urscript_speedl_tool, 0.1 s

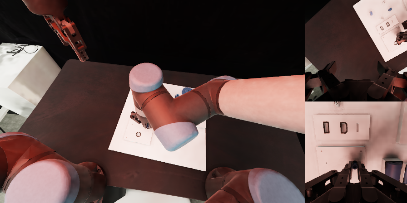R -10 503 192, 0 100 -1, 98 0 -20, 11. L -214 239 314, -1 100 2, 71 2 -70, 85. Camera 548, 2 85 52, 100 -2 0

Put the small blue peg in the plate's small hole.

speedl(in_tool([0.000, 0.000, 0.000, 0.00, 0.00, 0.00]), a=5) # right
rq_move(248) # right
speedl(in_tool([0.000, 0.000, 0.000, 0.00, 0.00, 0.00]), a=5) # left
rq_move(0) # left
